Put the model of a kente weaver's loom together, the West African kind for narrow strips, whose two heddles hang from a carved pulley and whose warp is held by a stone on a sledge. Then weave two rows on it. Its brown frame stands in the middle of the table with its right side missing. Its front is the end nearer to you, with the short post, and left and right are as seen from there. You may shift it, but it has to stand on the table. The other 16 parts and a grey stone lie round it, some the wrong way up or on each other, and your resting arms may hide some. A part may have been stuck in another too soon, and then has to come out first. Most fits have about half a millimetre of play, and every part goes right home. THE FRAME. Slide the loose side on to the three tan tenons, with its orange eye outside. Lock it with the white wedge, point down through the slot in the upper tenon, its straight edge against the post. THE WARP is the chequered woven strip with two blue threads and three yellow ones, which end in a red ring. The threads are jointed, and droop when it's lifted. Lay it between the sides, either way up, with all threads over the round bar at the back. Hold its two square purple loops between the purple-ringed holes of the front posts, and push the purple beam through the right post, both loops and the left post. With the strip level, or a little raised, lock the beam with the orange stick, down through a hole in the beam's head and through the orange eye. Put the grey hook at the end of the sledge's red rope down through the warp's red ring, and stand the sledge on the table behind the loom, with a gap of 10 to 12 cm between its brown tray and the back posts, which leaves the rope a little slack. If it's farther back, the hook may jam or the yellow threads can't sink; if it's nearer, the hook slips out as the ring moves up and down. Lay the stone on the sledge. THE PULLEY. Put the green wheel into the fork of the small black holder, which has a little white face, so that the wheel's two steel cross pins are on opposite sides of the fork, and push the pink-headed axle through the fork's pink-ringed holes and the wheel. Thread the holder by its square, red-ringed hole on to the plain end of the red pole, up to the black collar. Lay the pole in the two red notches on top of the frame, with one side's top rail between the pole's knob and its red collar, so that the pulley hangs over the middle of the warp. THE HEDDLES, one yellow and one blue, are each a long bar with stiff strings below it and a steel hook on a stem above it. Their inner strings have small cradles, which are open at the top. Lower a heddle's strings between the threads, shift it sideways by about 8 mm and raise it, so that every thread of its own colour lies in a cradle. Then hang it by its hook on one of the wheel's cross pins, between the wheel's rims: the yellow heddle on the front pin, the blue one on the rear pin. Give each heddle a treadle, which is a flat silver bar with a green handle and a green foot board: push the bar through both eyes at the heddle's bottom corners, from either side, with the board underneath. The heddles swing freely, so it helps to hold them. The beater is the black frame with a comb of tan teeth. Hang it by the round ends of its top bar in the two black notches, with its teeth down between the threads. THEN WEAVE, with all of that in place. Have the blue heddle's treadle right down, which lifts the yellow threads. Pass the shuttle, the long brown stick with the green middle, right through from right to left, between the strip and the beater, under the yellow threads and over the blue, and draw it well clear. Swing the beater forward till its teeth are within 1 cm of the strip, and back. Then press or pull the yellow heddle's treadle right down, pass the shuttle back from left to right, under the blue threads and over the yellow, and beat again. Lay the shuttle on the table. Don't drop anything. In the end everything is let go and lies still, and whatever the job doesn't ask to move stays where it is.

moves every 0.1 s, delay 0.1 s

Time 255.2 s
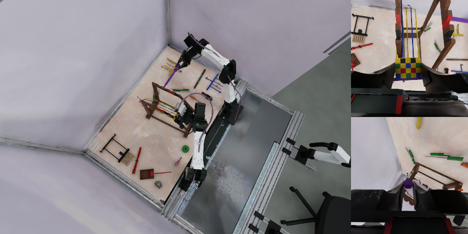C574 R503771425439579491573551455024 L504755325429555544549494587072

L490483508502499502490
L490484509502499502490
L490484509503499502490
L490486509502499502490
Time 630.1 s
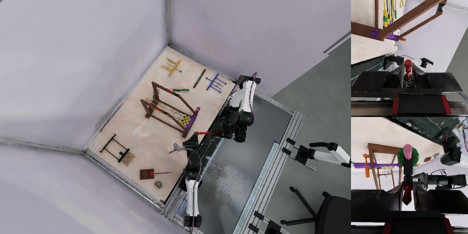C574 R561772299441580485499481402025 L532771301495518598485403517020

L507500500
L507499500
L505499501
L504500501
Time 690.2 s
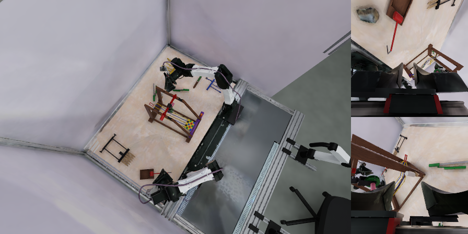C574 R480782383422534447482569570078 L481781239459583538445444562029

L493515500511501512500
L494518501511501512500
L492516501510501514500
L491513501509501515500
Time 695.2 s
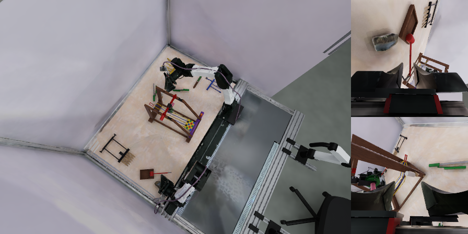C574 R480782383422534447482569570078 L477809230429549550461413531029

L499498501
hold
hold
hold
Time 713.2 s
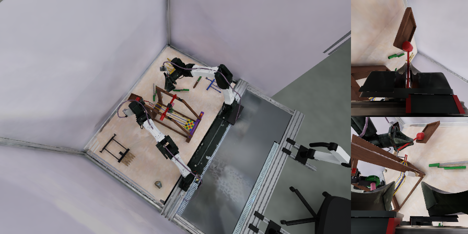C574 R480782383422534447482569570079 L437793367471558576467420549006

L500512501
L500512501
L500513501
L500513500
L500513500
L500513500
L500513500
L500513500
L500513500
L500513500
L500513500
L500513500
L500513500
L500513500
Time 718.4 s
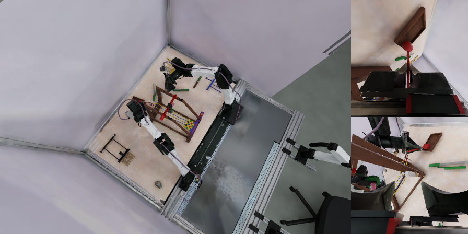C574 R480782383422534447482569570079 L437807368485572567447437556006

L500506495497499498495
L500505495497499498495
L500505495497499498495
L500505495497499498495
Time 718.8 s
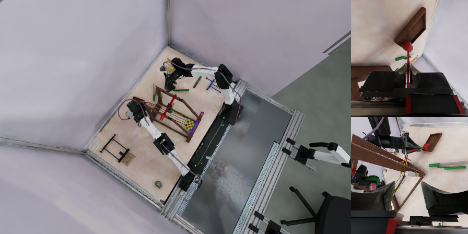C574 R480782383422534447482569570079 L438807368485573567446437556006

L500505495
L500505495
L499505496
L499505496
L499505496
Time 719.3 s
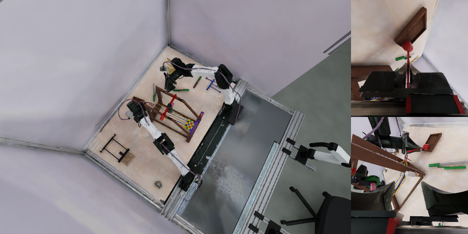C574 R480782383422534447482569570079 L438807368485573566446438556006

L499505496
L499505496
L499504496
L499504496
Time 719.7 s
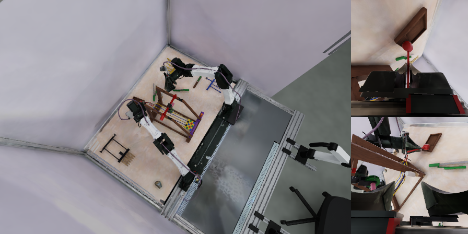C574 R480782383422534447482569570079 L438808368486574566445438557006

L499504496
L499504496
L499504496
L499504496
L499504496
L499504497
L500504497
L500503498
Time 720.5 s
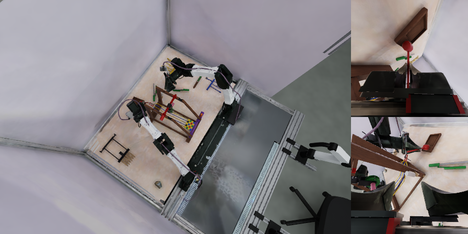C574 R480782383422534447482569570079 L438808367486574566445439557006

L500503498
L499503498
L499503498
L499503498
L499503498
L499503498
L499503498
L499503499
L499503499
L499503499
L499503499
L499503499
L499503499
L500502499500499500527
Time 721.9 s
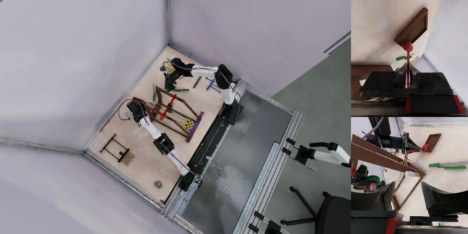C574 R480782383422534447482569570079 L438808367486574565444439557006

L500500499500499499527
L501500500500499499524
L502500500
L504500501
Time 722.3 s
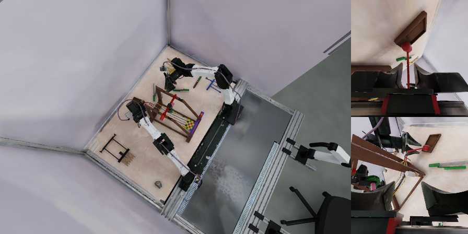C574 R480782383422534447482569570079 L437808367485574565444439557032

L504500502
L504500502
L504500502
L504500502
L504499502
L504499502
L504499502
L504499502
L504498502
L504498502
L504499502
L504499502
L504499502
L504498502
L504499502
L504499501
L504499501
L504498502
L504499501
L504499502
L504499501
L504499502
L504499502
L504499501
L500492489500500500540
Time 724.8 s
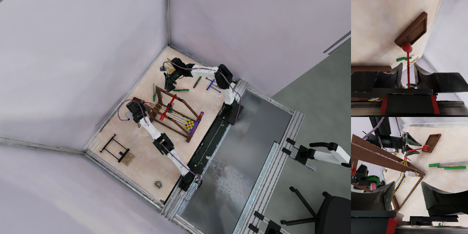C574 R480782383422534447482569570079 L437808367485575565444440557032

L495486477500500500540
L495483463497499501536
L494469456497498505510
L497457466500500507506
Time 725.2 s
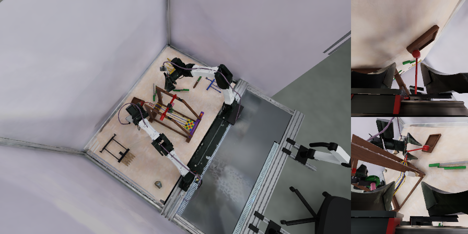C574 R480782383422534447482569570079 L437815361488579560440446559075

L504457468498500510500
L509466467495499511500
L514481460490498510500
L512485456489497510500
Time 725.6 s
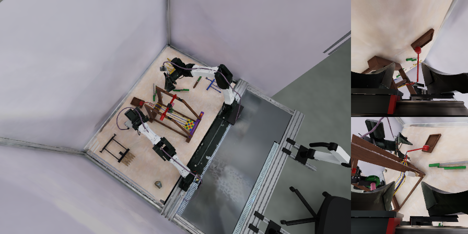C574 R480782383422534447482569570079 L437808347483582554440448560080

L509484456488496512500
L508485453487495512500
L504484465491497511500
L504486464491497510500
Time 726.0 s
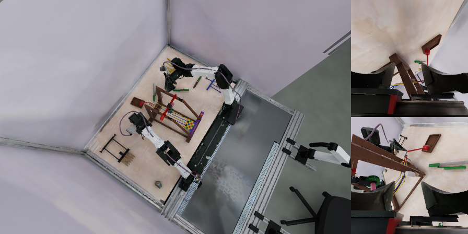C574 R480782383422534447482569570079 L441808334476587542440453564080

L507489460489496509500
L511493452486495509500
L507489463490496509500
L507488462489496509500
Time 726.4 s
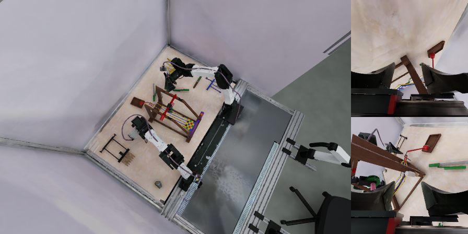C574 R480782383422534447482569570079 L444809323469590531439457567080

L508490458488496509500
L512495450485495509500
L510494459488497507500
L509492459488496508500
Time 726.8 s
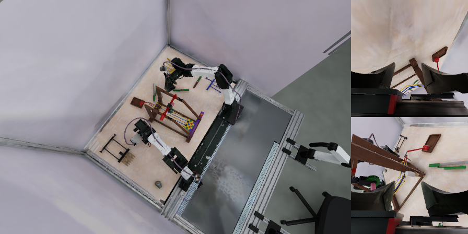C574 R480782383422534447482569570079 L447808313463591520439460568080

L509494457487496508500
L513497447484495508500
L510495458487496507500
L509494457486496507500
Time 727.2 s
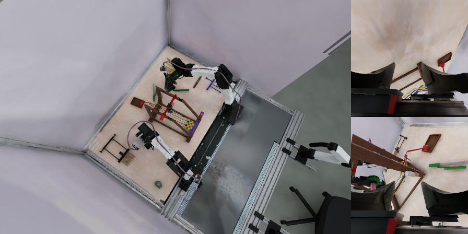C574 R480782383422534447482569570079 L450808302458590508438465570080

L509496454485495508500
L513499445483494508500
L511498455486495506500
L510495455486495507500
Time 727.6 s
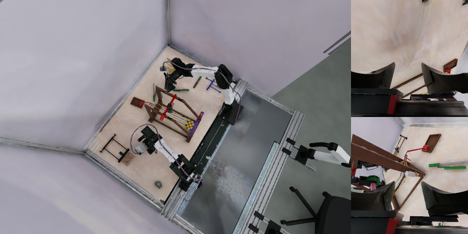C574 R480782383422534447482569570079 L453809291453588495436470571080

L509496454485494508500
L514499444483493508500
L511497454486494506500
L509496454486494507500
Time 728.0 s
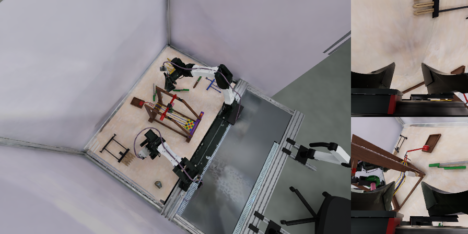C574 R480782383422534447482569570079 L456809280450585483435475572080

L509497452485493508500
L513500444483492508500
L511498455486493507500
L509495454486493508500
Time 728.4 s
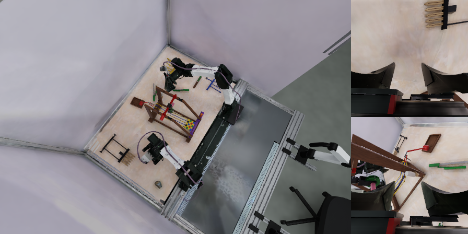C574 R480782383422534447482569570079 L459810269447580471433481572080

L510496452485493508500
L514498444482492508500
L511497454485493507500
L510496454485493508500
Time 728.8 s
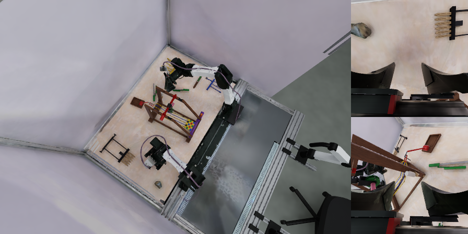C574 R480782383422534447482569570079 L462810257445573460430485570080

L511496452484493508500
L514497444482492509500
L510495456485494508500
L510495456484494508500
